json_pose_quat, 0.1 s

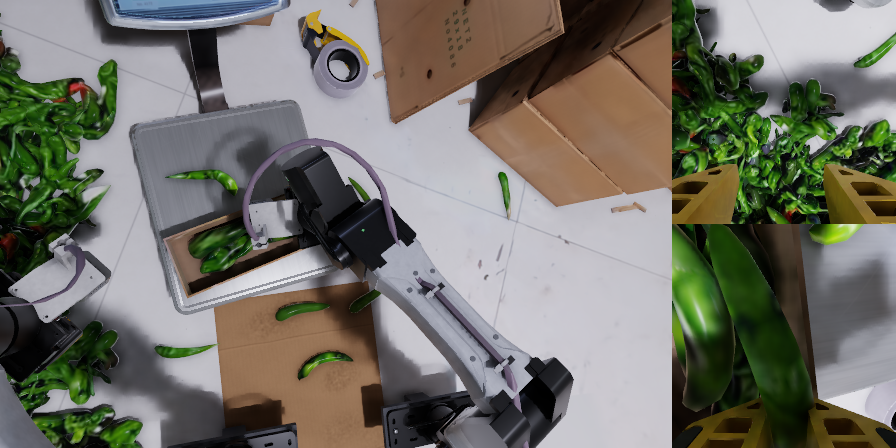R 416 63 179, 31 16 -94, 93 15 33, 13. L 278 397 266, -1 1 -100, -75 -67 0, 44. Camera 314 177 851, 9 -26 -96, -9 -96 25
{"right": {"position": [0.416, 0.063, 0.179], "rotation": [0.069, 0.631, 0.755, 0.164], "gripper": 0.013}, "left": {"position": [0.278, 0.397, 0.266], "rotation": [0.000, -0.913, 0.408, 0.006], "gripper": 0.044}}

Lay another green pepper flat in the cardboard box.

{"right": {"position": [0.408, 0.057, 0.157], "rotation": [0.064, 0.632, 0.758, 0.149], "gripper": 0.008}, "left": {"position": [0.278, 0.397, 0.267], "rotation": [0.001, -0.913, 0.408, 0.006]}}
